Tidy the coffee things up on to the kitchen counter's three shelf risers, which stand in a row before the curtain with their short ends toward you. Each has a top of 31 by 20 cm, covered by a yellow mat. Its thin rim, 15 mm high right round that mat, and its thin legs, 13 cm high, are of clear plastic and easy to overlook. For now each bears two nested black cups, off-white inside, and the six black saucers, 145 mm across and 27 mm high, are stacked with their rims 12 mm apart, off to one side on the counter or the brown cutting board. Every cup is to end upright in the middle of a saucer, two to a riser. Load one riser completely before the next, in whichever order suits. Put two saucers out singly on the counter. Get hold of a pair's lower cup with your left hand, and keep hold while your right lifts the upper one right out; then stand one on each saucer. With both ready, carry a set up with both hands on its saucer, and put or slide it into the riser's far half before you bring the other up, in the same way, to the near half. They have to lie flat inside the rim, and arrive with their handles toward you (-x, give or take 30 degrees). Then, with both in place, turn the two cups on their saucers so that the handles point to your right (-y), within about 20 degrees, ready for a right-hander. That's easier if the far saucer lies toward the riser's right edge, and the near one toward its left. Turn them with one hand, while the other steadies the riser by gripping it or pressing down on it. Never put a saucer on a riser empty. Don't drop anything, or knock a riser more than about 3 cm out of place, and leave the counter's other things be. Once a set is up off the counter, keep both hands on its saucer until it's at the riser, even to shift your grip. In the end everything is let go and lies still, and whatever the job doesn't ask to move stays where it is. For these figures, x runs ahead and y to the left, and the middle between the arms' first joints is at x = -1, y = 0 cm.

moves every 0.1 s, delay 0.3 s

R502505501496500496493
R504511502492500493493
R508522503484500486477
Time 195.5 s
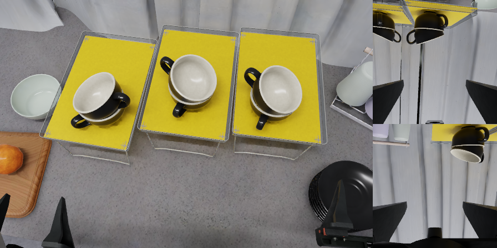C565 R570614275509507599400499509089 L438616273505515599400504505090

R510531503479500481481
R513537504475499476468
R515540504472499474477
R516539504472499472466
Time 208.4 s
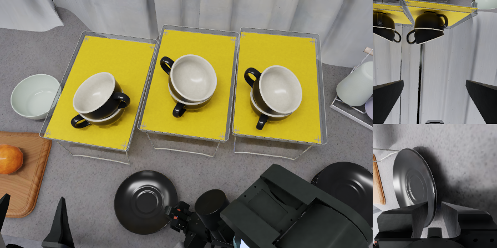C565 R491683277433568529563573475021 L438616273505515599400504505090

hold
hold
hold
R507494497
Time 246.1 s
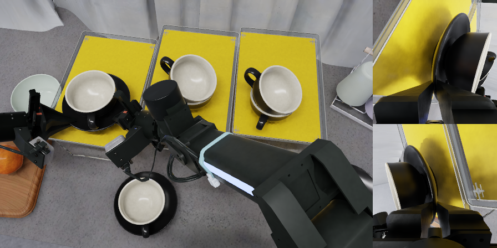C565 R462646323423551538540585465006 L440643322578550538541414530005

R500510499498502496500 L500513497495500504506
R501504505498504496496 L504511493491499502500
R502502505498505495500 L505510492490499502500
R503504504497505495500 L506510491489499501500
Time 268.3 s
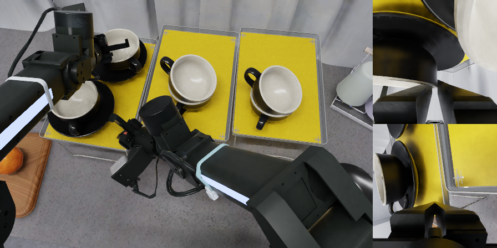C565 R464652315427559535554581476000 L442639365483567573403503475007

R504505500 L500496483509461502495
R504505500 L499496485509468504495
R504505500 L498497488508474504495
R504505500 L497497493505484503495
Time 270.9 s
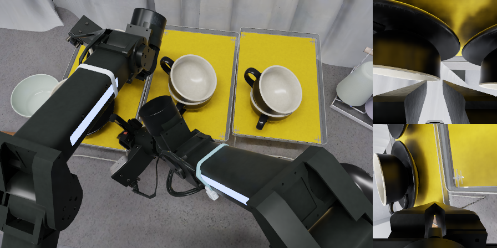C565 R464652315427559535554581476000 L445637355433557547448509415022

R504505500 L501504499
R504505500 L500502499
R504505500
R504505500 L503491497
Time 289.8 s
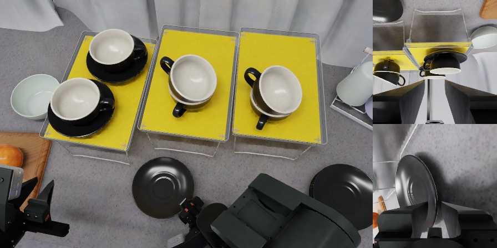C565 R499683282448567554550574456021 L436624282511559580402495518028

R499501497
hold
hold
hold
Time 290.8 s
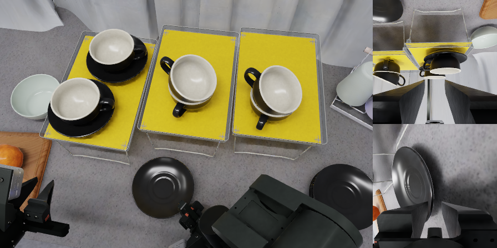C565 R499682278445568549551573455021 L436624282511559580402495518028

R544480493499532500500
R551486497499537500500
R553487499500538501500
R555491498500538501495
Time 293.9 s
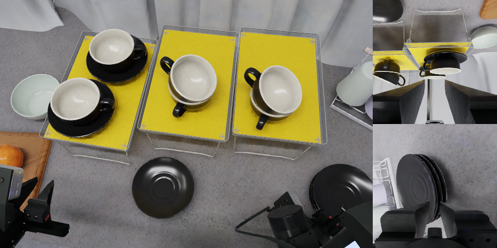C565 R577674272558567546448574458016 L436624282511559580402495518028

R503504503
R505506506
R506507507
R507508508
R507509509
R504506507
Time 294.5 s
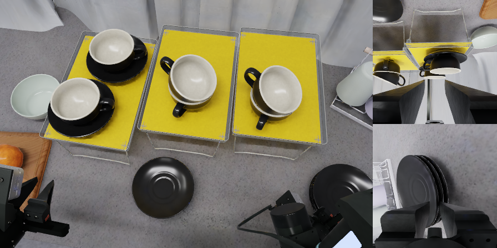C565 R580675273559567545448574458016 L436624282511559580402495518028

R500503504
R499501502501499501485
R499500502501499501485
R499499502502500501493
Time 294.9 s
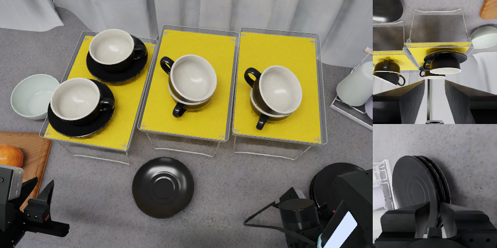C565 R582677275559567545448574458016 L436624282511559580402495518028

R499501501501499501493
R498497500503499498493
R497492500504499496493
R497485500507500492493
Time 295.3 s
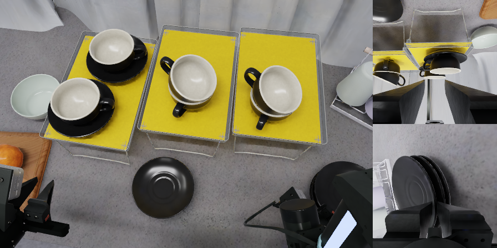C565 R582677275559566546448575459008 L436624282511559580402495518028

R498481500508500491494
R499477500508501492500
R503473500508502493500
R508477500506504493500
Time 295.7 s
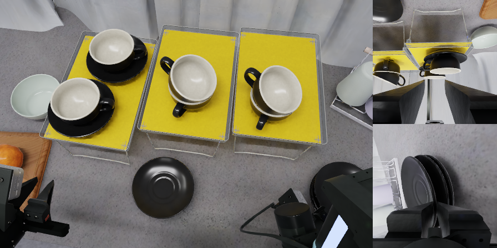C565 R581674275562560550454580461005 L436624282511559580402495518028

R508487498503504494496
R506493498502503495496
R506493499503503496496
R506492500504503496496
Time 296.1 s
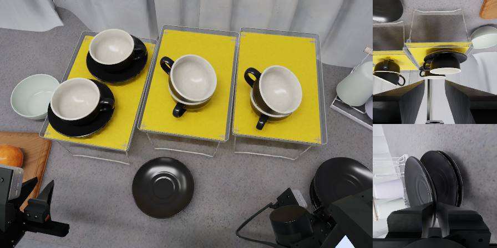C565 R580669275563556554457583465005 L436624282511559580402495518028

R506492500504503496496
R505493500503502497496
R503496500
R501498500
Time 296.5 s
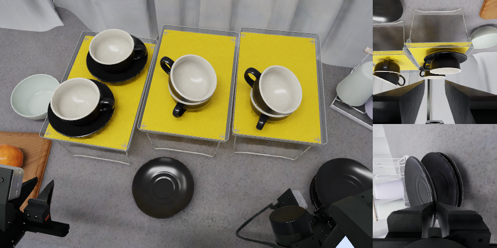C565 R580668275565555553458584465005 L436624282511559580402495518028

hold
hold
hold
hold
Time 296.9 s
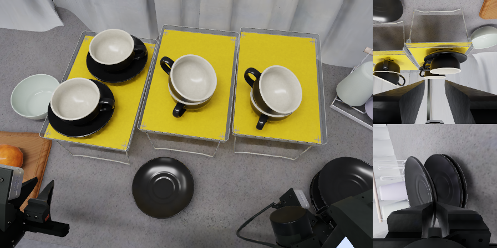C565 R581667275566552553459585467005 L436624282511559580402495518028

hold
R497498499497499500496
R493496498494497500496
R485493495488492501496
R480492492482489502496
R472489489476483504496
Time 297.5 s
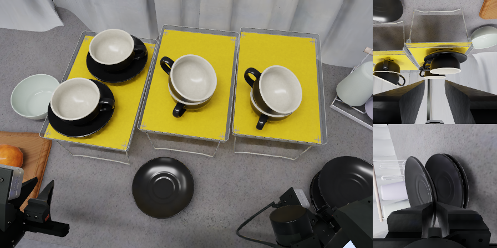C565 R580666275566553554460585466005 L436624282511559580402495518028

R467488486471479504496
R464489487469474506496
R464492488468470507496
R465500490469467510496
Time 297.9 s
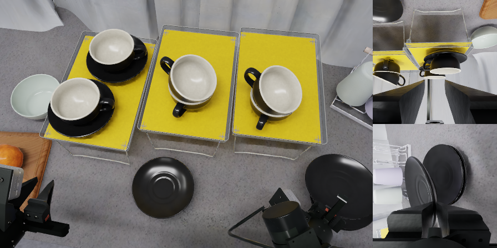C565 R572659275556564553464576446005 L436624282511559580402495518028

R465506494472465513496
R469512495477462516496
R470514496482459519496
R472512497491456522496
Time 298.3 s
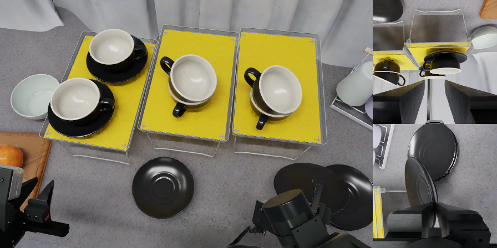C565 R561656273533584543484549415005 L436624282511559580402495518028

R471509498498455525496
R474508499506455526496
R475509500513456527496
R479506500521458527496
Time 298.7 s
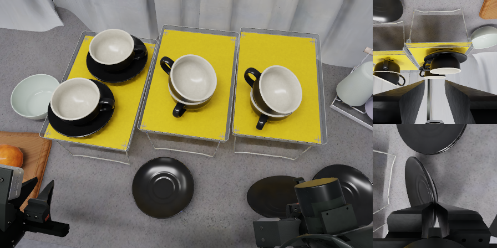C565 R556661271499595532517531407005 L436624282511559580402495518028

R480501502528461527496
R481500504535465526496
R482500505539469526496
R484509503530478519496
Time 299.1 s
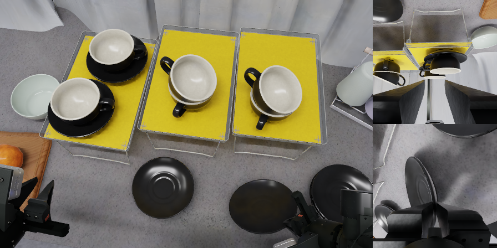C565 R554668270461586533546549426005 L436624282511559580402495518028

R485515503521486513496
R486511502509492506496
R487503501502495502496
R491504498497498499496
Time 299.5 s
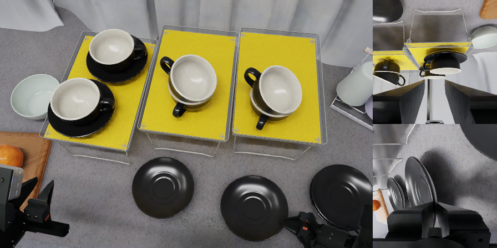C565 R554678272437564544554577465005 L436624282511559580402495518028

R494507495494499498496
R497510493493500498496
R498512491492500497496
R500514490492501497514
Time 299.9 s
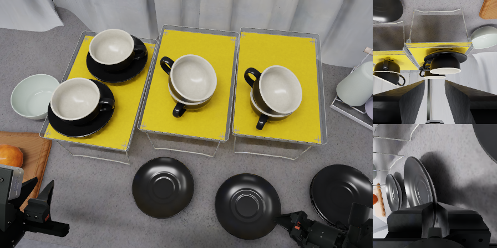C565 R551679274436563544556578471005 L436624282511559580402495518028

R501515490493501496506
R497509491495500500506
R492502493497499504500
R492501492496499504510
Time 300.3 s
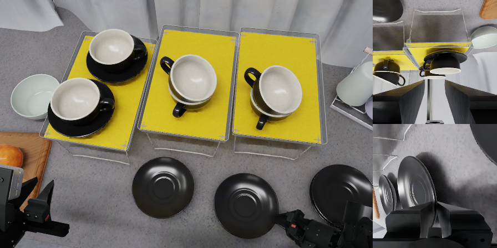C565 R552682274440568542560573468010 L436624282511559580402495518028

R492500492495499504509
R492499492495499506505
R491497492496499507500
R490497491497499507500
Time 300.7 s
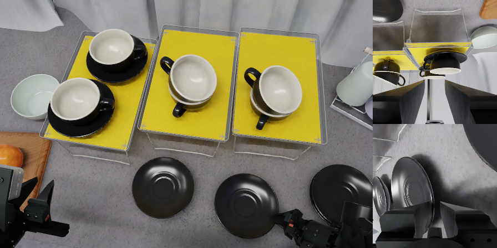C565 R552684275442570543562571468019 L436624282511559580402495518028

R490497491497499507500
R491497493498499506500
R494497496498499504500
R497498498
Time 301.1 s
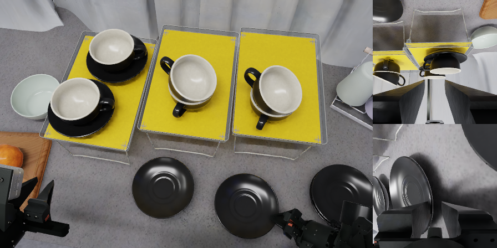C565 R552684274442570541562571467022 L436624282511559580402495518028

R498499499
hold
hold
hold
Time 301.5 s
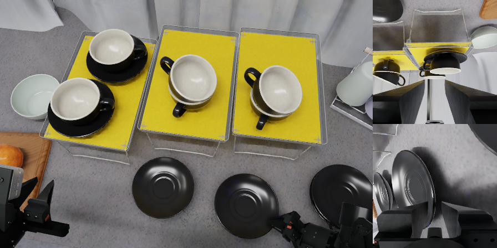C565 R550683272439568539559573465022 L436624282511559580402495518028

hold
R506495498 L504501503500501500500
R511490495 L508502505
R514480492498501501500 L513503510500502500500
R514471490496502502500 L516503514500502500500
R503462503489509506500 L522503518500503500505
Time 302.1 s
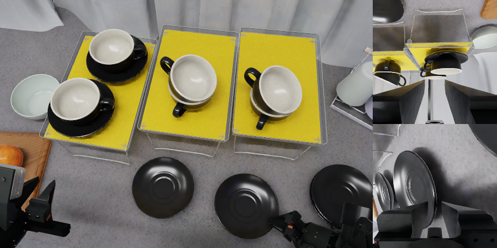C565 R552682273439568540559573466022 L438625282512559580402495519028

R491457516482514510500 L526502521501503500505
R482458529478518512500 L530503525501504499500
R480462534475520512500 L532504527501504499500
R478465537475521511506 L534504528501504500500
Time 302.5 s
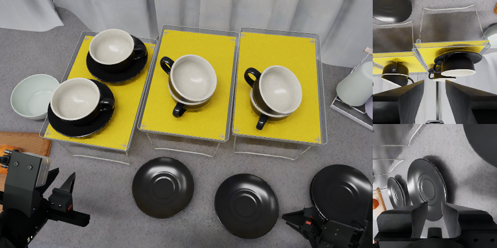C565 R555669274439568541553574458022 L446627287517561578403495525031

R477465540476521510506 L534504528501504500500
R476466541477521510505 L534504527501504500500
R477466542478520510500 L534505527500504500500
R477467543478520510500 L534506527500504500500
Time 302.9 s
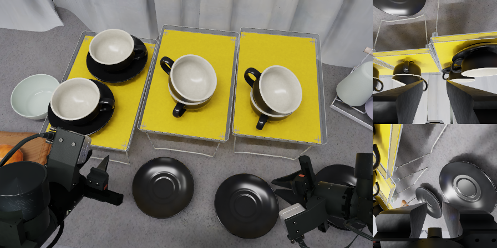C565 R546653289437568537531566432025 L459629297523561576405496532033

R477467544478520510500 L534507527500505500500
R477469546479519510500 L533508526500505500500
R478471547479519510500 L533509526500505500500
R479476550479518510500 L528510524500505500500
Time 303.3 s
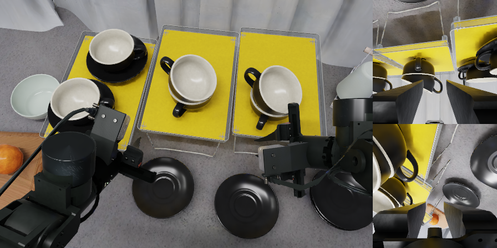C565 R537640305435569534506548413028 L473631307528561574408496538033

R479478552479518510500 L524511521500505501500
R479483554479518510500 L518512518499503501500
R478485554479518510500 L514512515499503500500
R478495546480516509500 L510512511
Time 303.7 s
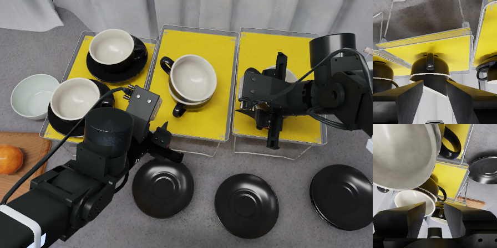C565 R527629324433568531481524405028 L484634317533561572410496544033

R479502539481515508500 L507511510
R482512525487510505500 L503508506
R486519514493506503500 L501506503
R493514507498503501500 L500504501
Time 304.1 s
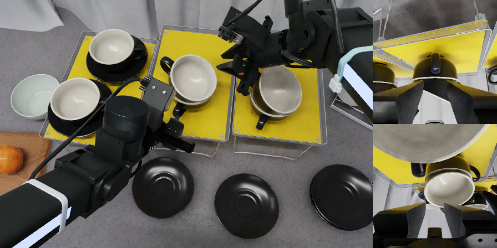C565 R519624344431567529460498408028 L489637323535562571412496547033

R498505507 L500504500
R501499507 L500504500
R501499506 L500504500
R502500505 L500504500
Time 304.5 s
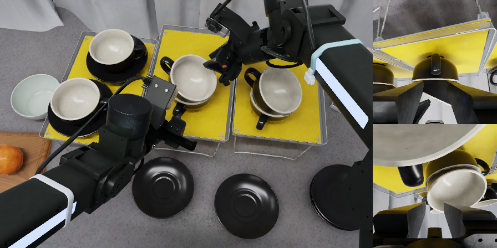C565 R513629347430567526454485413028 L490638324535561571412496547033

R502501505 L500502500
R501501504
R501500503
hold
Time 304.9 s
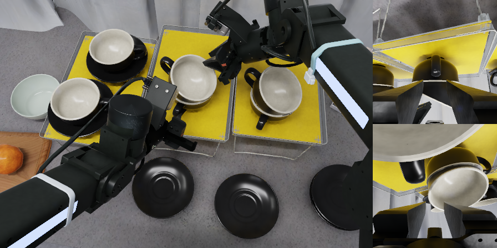C565 R513629348430567527453486413028 L490639324535562570412496547033

hold
hold
hold
R498505501 L501503504
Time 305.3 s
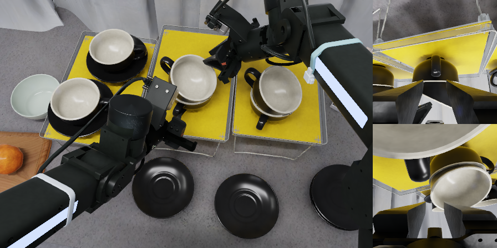C565 R514629349431567528453488412028 L490639324535562570412496547033

R496509503 L503506507
R494512505 L505509510
R492513505499500500500 L506509511
R491511504 L506507510501499501500
R492510503 L505506509
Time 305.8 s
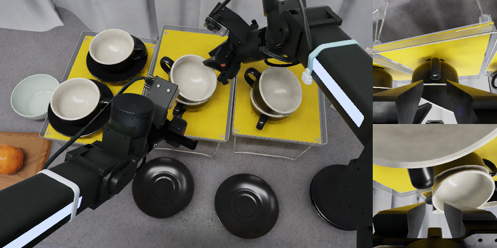C565 R513632350431567528453488412028 L491641326535562570412496547033

R495505502 L503503506501499501468
R498501501 L501501503500500500468
L500499501500500500481
L501499500500500500484
